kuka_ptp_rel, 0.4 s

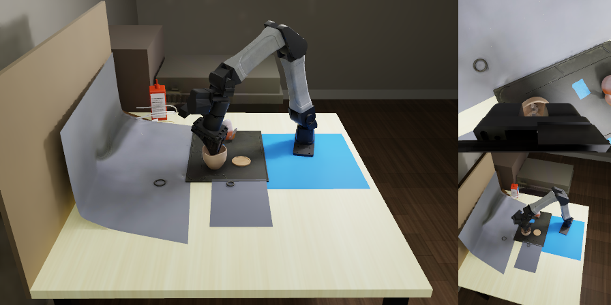R joints 43 107 77 -49 17 53, 274 234 52, 33 -9 -94, -22 -98 1, 7. Camera 1 1437 723, 16 -87 -47, -98 -19 0

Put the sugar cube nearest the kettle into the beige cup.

PTP_REL {A1 -0.05, A2 -0.03, A3 0.02, A4 -0.05, A5 0.01, A6 0.01}
GRIP(4.0)
